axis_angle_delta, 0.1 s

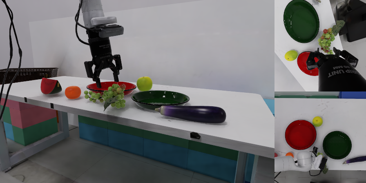R 407 -26 82, 18 -1 -98, -98 -9 -17, 73. Camera 99 -639 203, 57 79 -22, 81 -59 0

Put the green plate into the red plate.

position: 1.5 -0.1 5.0; rotation: -0.31 -0.44 -0.84 4.1; gripper: 7.4
